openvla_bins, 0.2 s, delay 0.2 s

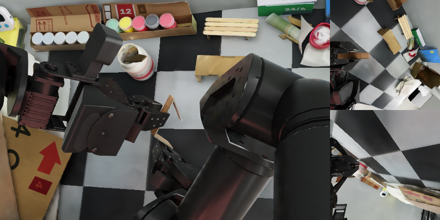R -9 76 822, -38 -55 75, -79 -22 -56, 0. L -14 8 767, 79 11 60, 43 59 -68, 16. Camera 852, -29 -26 -92

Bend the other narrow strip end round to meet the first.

134 122 126 131 134 128 0 128 128 128 128 128 128 0
